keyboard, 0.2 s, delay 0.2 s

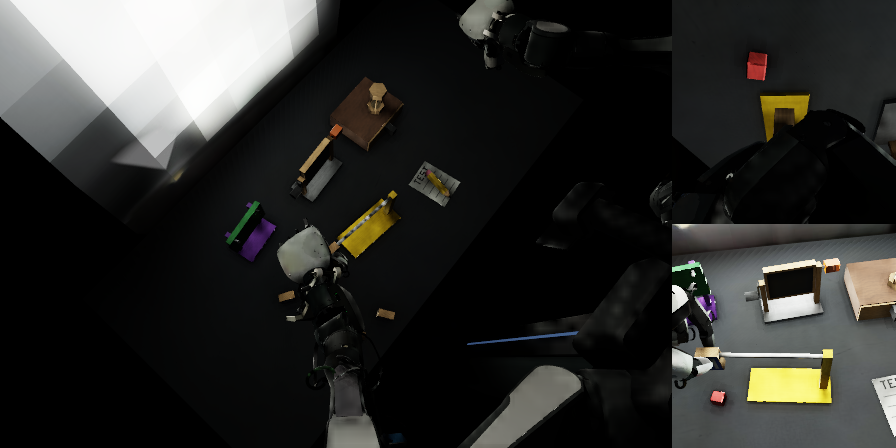R 319 820 631, -19 98 -8, -37 0 93, 29, tips -48 -99 66, -48 -44 70, -30 -74 2, -42 -74 -12, -52 -71 -29. L -13 899 211, 43 82 38, -67 0 75, 14, tips 12 -89 76, 12 -48 77, 18 -73 14, 36 -72 6, 55 -70 -2. Camera 1011, 0 96 29, 100 0 0

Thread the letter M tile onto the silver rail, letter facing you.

R> z6 L> d8 w7 x14
